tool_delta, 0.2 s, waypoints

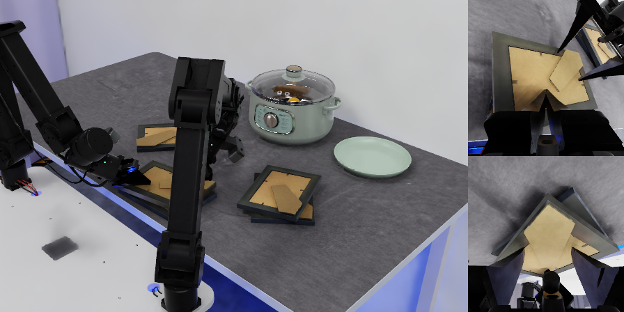R -110 729 1136, -50 87 -4, 10 2 -99, 66. L -205 730 1124, 76 58 30, 63 -52 -58, 0. Camera 772, 0 50 86, 100 -1 0

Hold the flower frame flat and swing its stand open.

R503499506500499499459 L494496504500498501500
